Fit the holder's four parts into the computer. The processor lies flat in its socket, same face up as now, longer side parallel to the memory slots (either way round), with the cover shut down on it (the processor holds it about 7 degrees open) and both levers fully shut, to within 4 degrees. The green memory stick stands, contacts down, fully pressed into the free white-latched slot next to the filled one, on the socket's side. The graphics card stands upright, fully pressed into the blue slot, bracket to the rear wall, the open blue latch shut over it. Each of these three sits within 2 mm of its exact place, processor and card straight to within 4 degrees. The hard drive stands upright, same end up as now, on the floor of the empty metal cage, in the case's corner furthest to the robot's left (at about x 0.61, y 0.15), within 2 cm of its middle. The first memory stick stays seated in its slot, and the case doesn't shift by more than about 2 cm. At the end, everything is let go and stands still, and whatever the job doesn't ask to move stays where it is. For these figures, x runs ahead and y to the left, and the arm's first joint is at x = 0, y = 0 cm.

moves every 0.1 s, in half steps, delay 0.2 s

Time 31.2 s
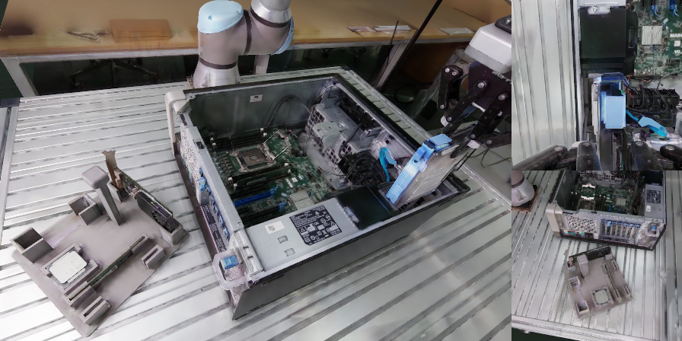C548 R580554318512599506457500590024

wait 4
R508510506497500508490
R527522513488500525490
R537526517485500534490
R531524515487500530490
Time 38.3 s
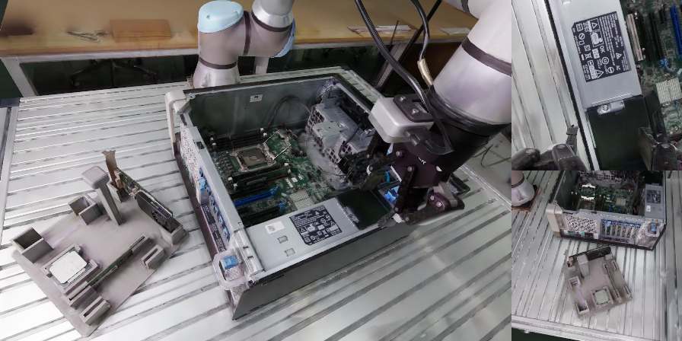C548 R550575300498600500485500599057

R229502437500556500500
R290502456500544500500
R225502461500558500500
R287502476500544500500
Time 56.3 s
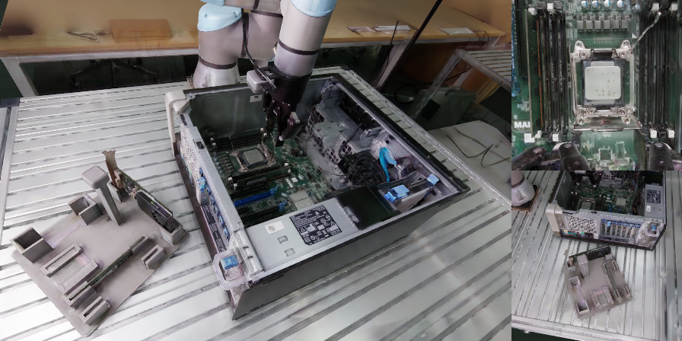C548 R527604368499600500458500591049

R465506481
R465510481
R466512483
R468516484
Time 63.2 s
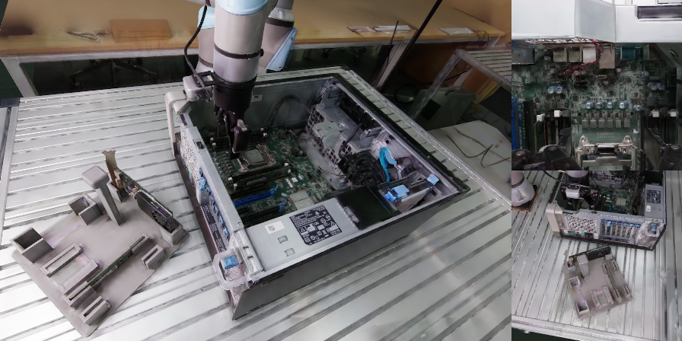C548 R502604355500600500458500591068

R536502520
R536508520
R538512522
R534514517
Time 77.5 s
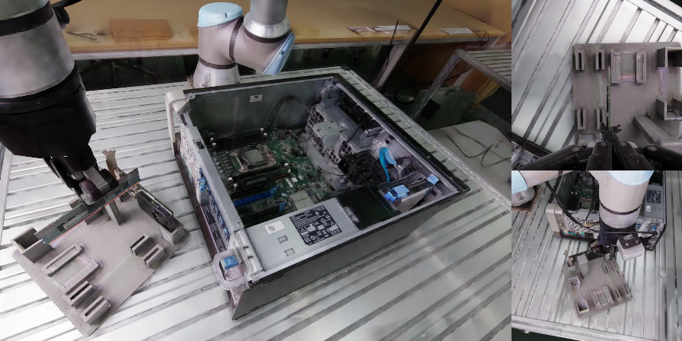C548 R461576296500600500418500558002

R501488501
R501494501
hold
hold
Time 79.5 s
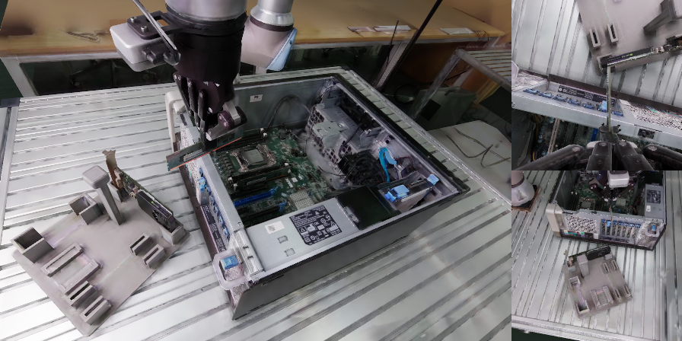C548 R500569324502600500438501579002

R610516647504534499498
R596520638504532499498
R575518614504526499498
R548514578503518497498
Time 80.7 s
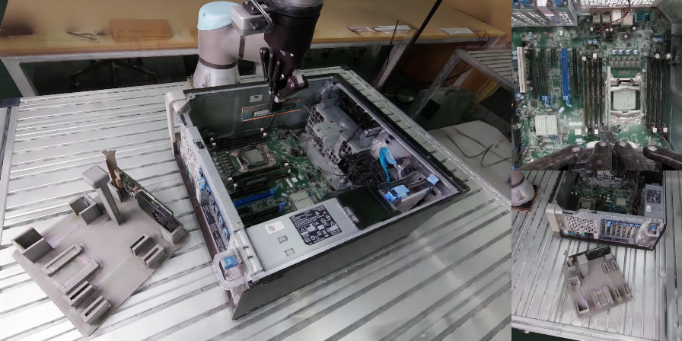C548 R521572352504600502457500591002

R500516494
R500562480
R500622469
R500678466
R500712475
R499714490
R499678501
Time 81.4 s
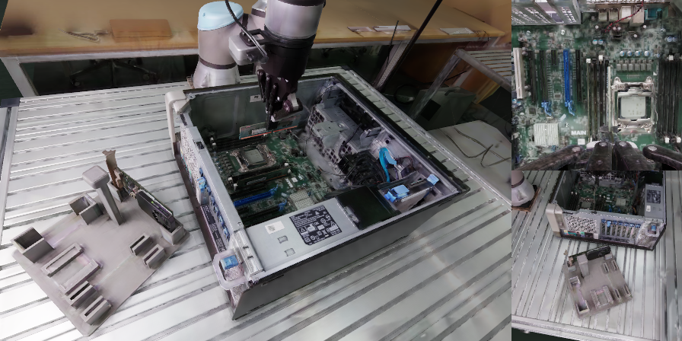C548 R521587348504600502457500590002

R498624507
R498574507
R500538506
R500518503
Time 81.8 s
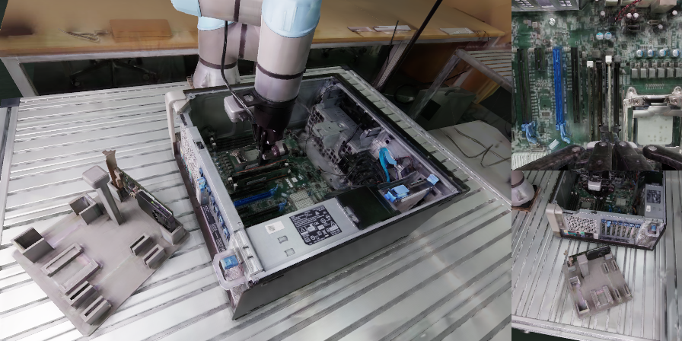C548 R521607348504600502457500591002

R499508501
R500504500
hold
hold
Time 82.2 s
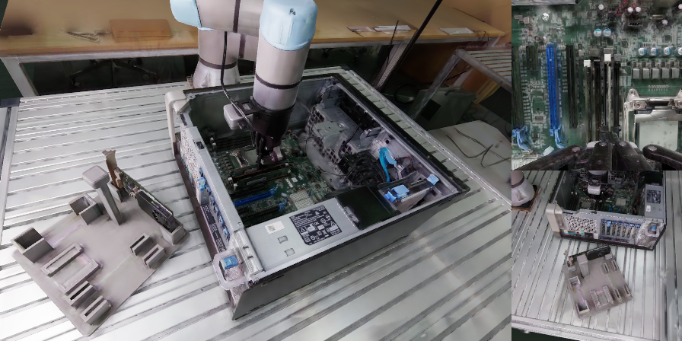C548 R521609348504600502457500591002

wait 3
R500502500501498501499
R499506501
R499508501
R499508501
R499506501
R500506503
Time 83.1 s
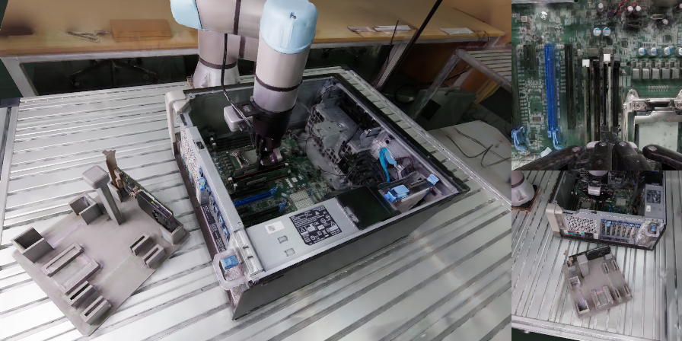C548 R521610349504600503457499590002

R501506501
R501504499
R501504499
R501504499
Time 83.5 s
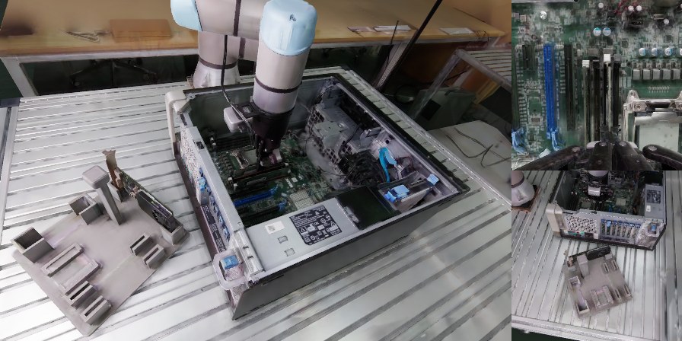C548 R521611349504600503457499590002

R499504499
R499504499
R496504499
R496506499
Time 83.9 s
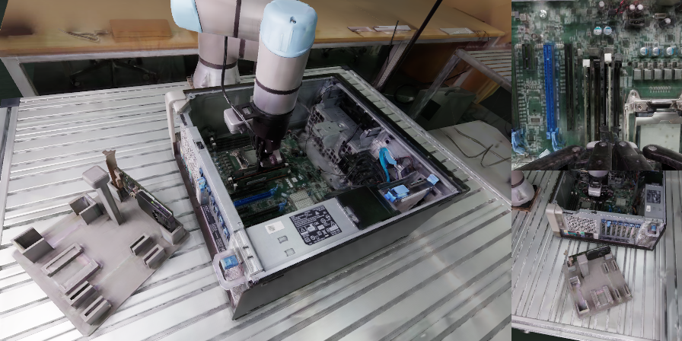C548 R521611349504600503457499590002

R494506500
R496506499
R496506501
R497504503
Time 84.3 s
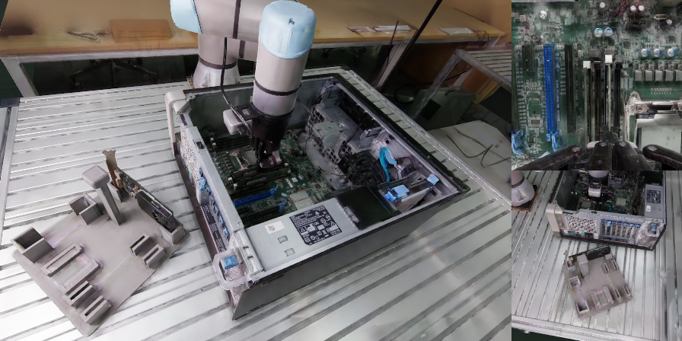C548 R520612348504600503457499590002

R497504503
R499504501
R500504500
R500504497
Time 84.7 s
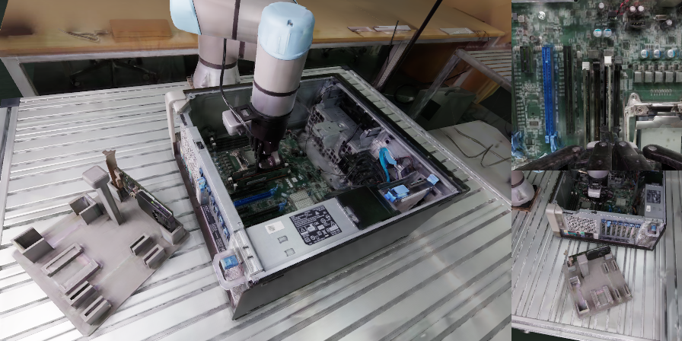C548 R520613348504600503457499590002

R500504497
R500504497
R500504500
hold
R500504500
R501504501
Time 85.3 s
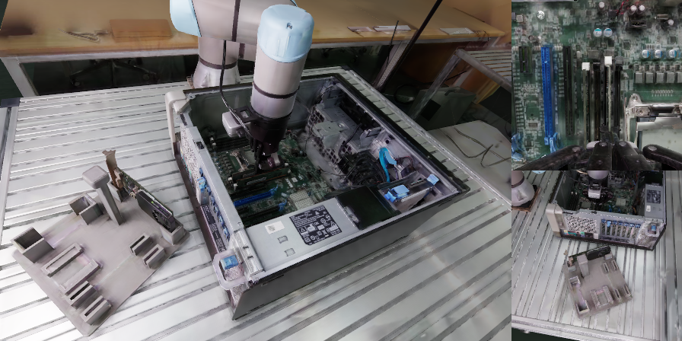C548 R520613348504600503457499590002

R503506503
R503506503
R503508503
R504508504
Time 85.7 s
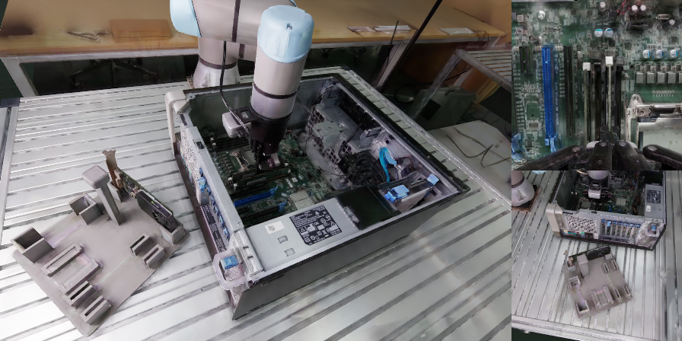C548 R520613348503600502457499590002

R504508504
R503508503
R504508504
R504508504
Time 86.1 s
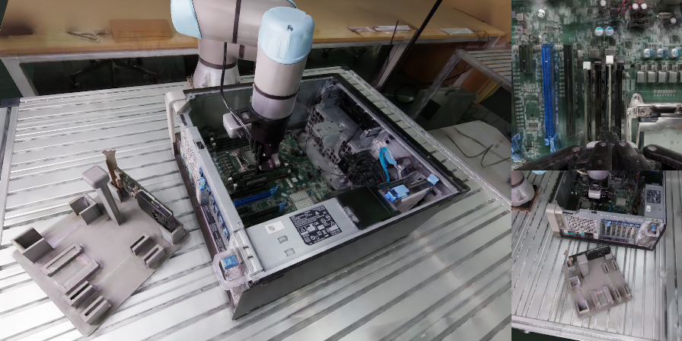C548 R521614348503600502457500590002

R504508504
R504508504
R504508504
R503508506
R503508503
R503508503
R501508504
R501506504
R503506503
R503506503
R501506504
R501504504503500500514
R501502504501500499507
R501498504501500499507
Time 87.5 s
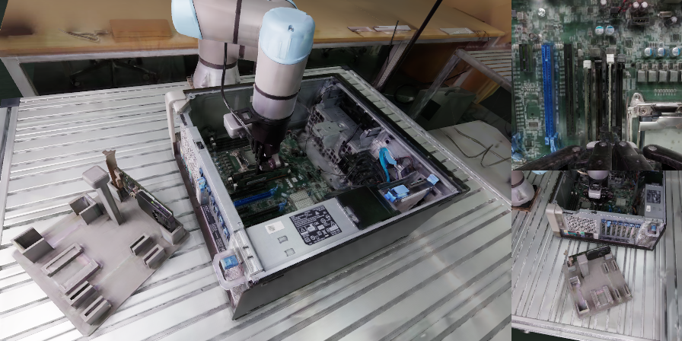C548 R521614348503600502457500590002

R501494504501500499507
R501482501
R500472500
R500464497
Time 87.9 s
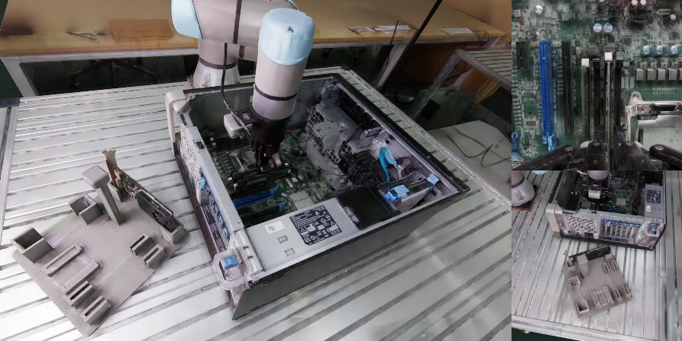C548 R521614349504600503457499590008

R500460497
R500468497
R500478497
R500486497
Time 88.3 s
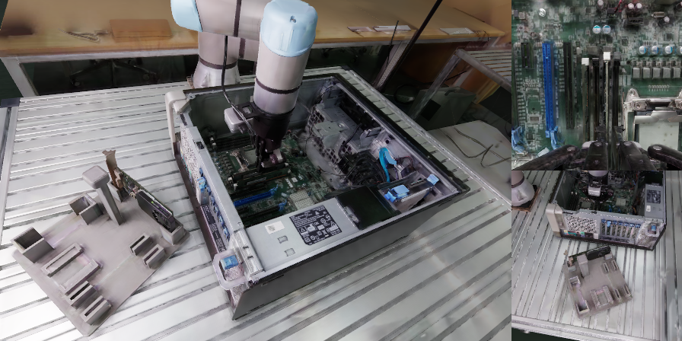C548 R521610349504600503456499590008

R499492499
R499496499
hold
hold
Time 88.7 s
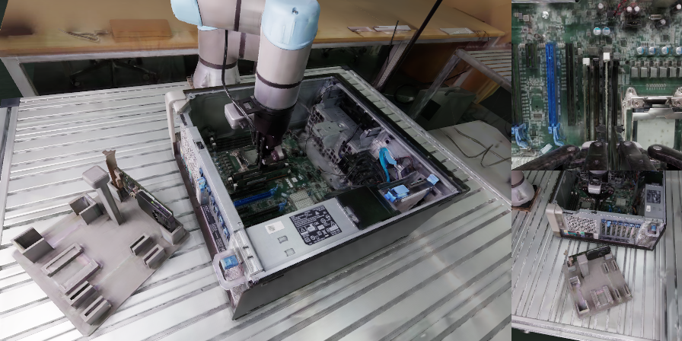C548 R521609349504600503456499590008

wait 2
R502488487
R505458453500500503500
R510416410499500504500
R514372371497502506500
R519342353496502507500
R522334356496502507500
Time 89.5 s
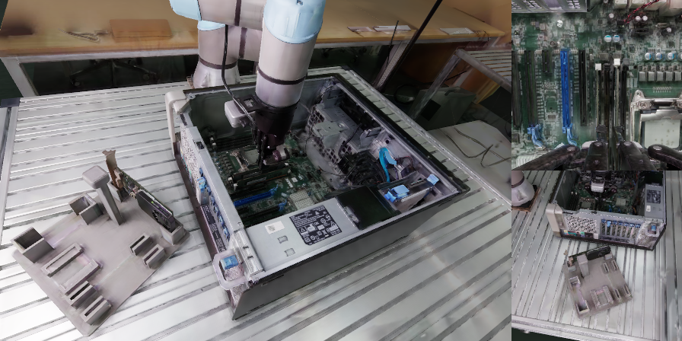C548 R521602342503600502457499590008

R520358386497502506500
R515400424
R510440456
R506468477
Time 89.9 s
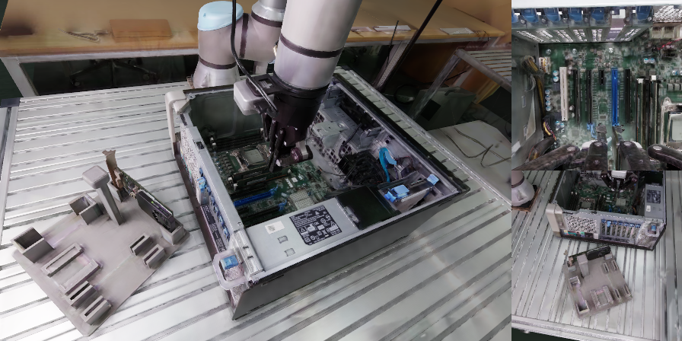C548 R524582325500600500458500591008

R503486489
R501496496
hold
R500506503
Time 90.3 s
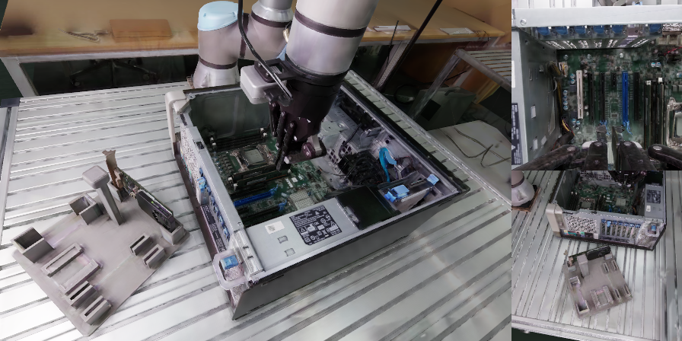C548 R524579322500600500458500591008

R499508504
R499506504
R499506504
R500504503
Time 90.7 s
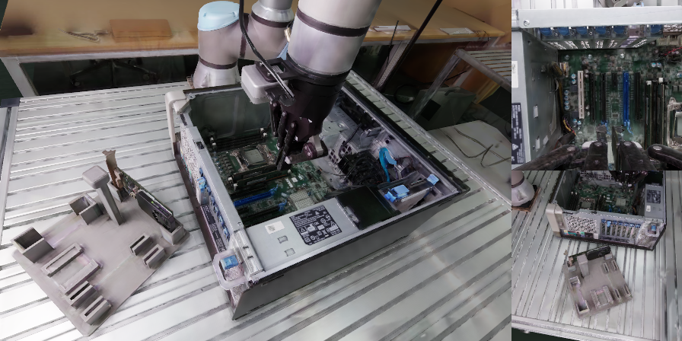C548 R524579322500600500458500591008

hold
hold
hold
hold
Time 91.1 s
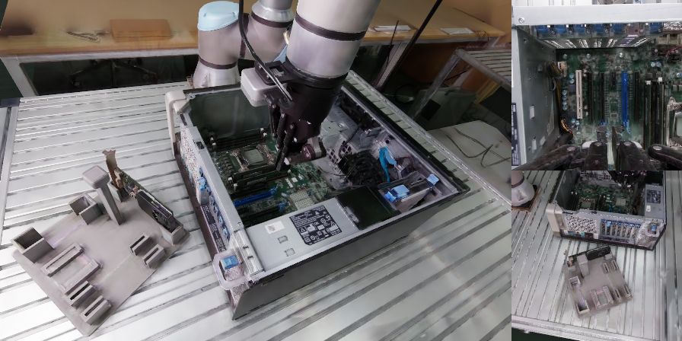C548 R524580323500600501458499591008

R500488500500500500530
R500480500500500500530
R500472500500500500530
R499468499500500500530
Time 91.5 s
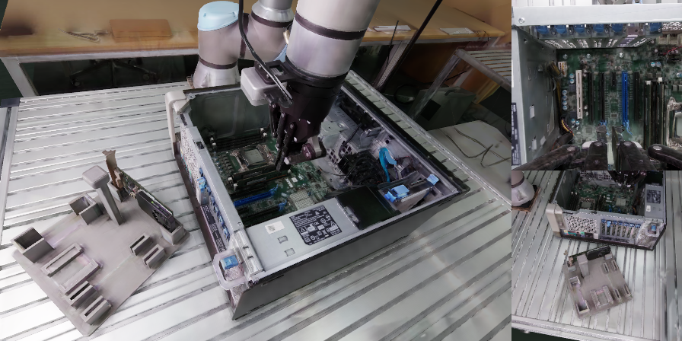C548 R524579323500600501458500591008

R500474497500500500519
R500482497
R501488499
R500494500
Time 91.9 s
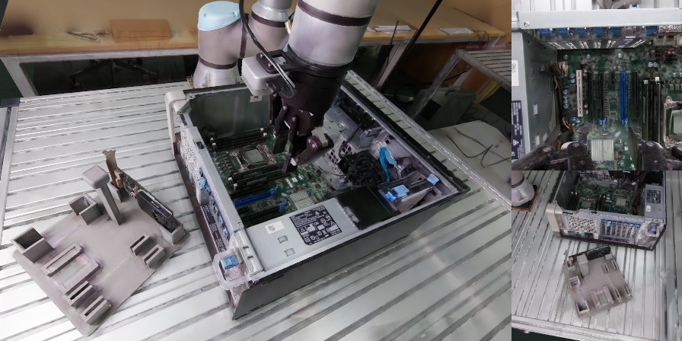C548 R524576323500600500458500591039

hold
hold
hold
hold
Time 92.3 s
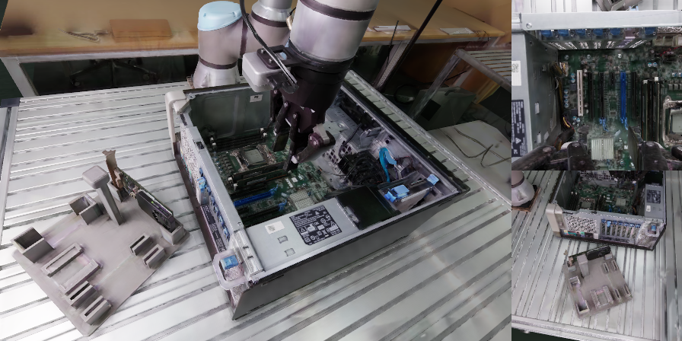C548 R524575323500600500458500591039

hold
R489500497500506500500
R455500488499524501500
R408500478499552501500
R355500471500580503500
R308502472499608504500
R273502479499626504500
R258502490499634504500
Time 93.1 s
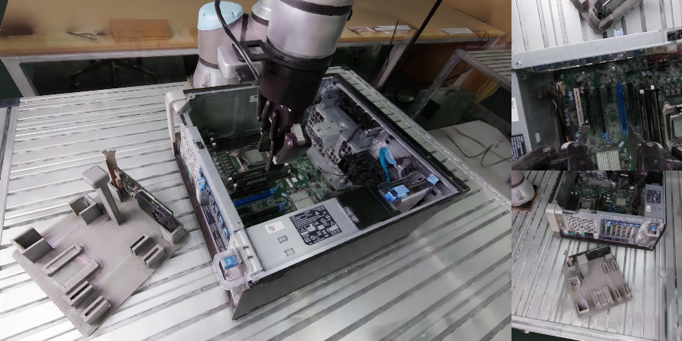C548 R513575320499600500480500598039

R262502502499632504500
R289502513499618504500
R336502515500592503500
R391502514500562503500
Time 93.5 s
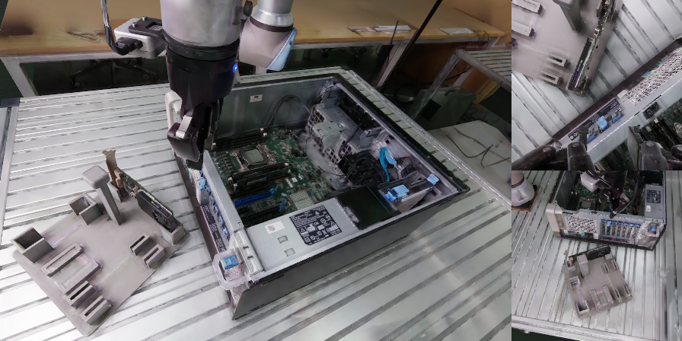C548 R484575318498600500534501594039

R435502510500536500500
R467502507500520500500
R484502504500510500500
R494502503
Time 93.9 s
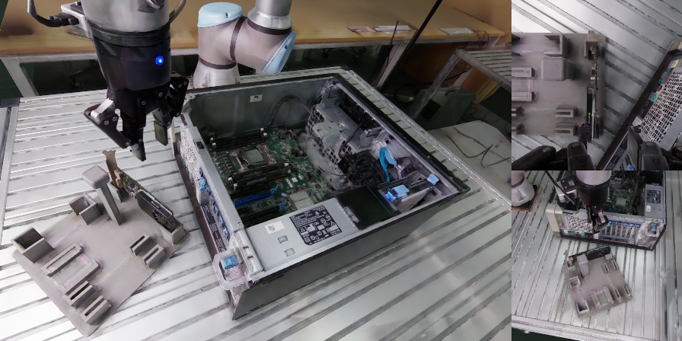C548 R472575320497600501556501583039

R497502503
hold
hold
hold
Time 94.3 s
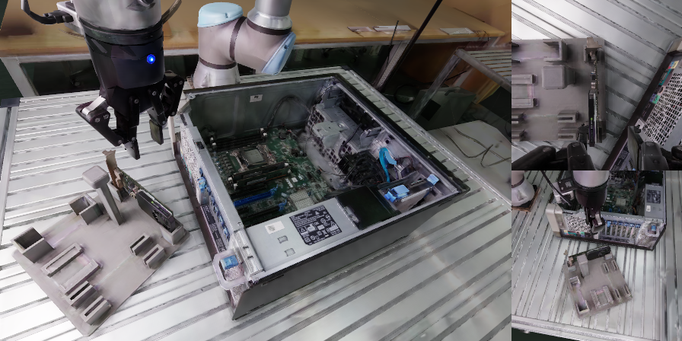C548 R471575320497600501558501582039

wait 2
R499520493
R493570482
R489636472
R488692470
R490714476
R495690486
